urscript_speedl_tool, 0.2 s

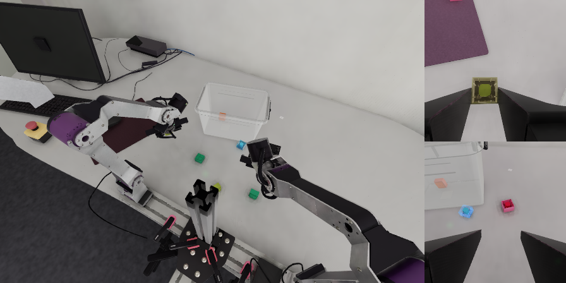R 188 595 336, 25 72 65, 94 -1 -35, 54. L -194 643 512, -21 87 46, 91 0 42, 31. Camera 716, 0 82 58, 100 0 0

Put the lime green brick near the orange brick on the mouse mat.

speedl(in_tool([0.022, -0.234, 0.165, 0.24, 0.14, -0.16]), a=5) # right
rq_move(100) # right
speedl(in_tool([0.200, -0.102, 0.167, 0.34, -0.02, -0.54]), a=5) # left
rq_move(255) # left
